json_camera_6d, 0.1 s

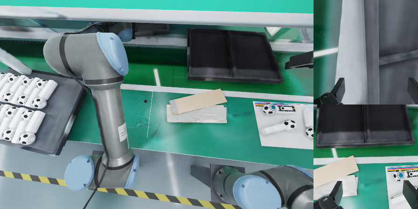R 422 -107 391, 11 -8 99, 99 9 -11, 87. L -161 -517 951, 2 -11 99, -7 -99 -11, 88. Camera 760, -5 -37 -93
{"right": {"position": [0.422, -0.107, 0.391], "rotation": [0.078, -0.993, -0.092, 0.990, 0.088, -0.108], "gripper": 0.087}, "left": {"position": [-0.161, -0.517, 0.951], "rotation": [-0.997, 0.066, 0.029, -0.069, -0.992, -0.106], "gripper": 0.088}}

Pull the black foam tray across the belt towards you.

{"right": {"position": [0.422, -0.107, 0.391], "rotation": [0.078, -0.993, -0.092, 0.990, 0.088, -0.108], "gripper": 0.087}, "left": {"position": [-0.153, -0.528, 0.960], "rotation": [-0.997, 0.077, 0.028, -0.080, -0.991, -0.105], "gripper": 0.088}}
